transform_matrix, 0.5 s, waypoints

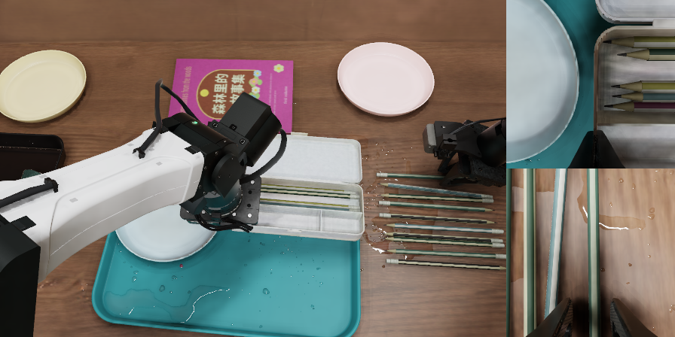R 424 -301 14, 3 41 -91, 100 -5 0, 26. L 312 60 91, 23 1 -97, -6 -100 -2, 2. Camera 1 -14 729, 52 5 -85, 4 -100 -4
right matrix: 0.046 0.999 0.026 0.424 0.912 -0.053 0.406 -0.301 0.407 0.005 -0.914 0.014; gripper: 0.026
left matrix: 0.972 -0.057 0.229 0.312 -0.060 -0.998 0.007 0.060 0.228 -0.021 -0.973 0.091; gripper: 0.002

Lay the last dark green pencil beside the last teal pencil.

right matrix: -0.024 0.982 0.186 0.404 0.916 -0.053 0.397 -0.235 0.400 0.180 -0.899 0.083; gripper: 0.018
left matrix: 0.972 -0.057 0.230 0.313 -0.060 -0.998 0.007 0.060 0.229 -0.020 -0.973 0.091; gripper: 0.000
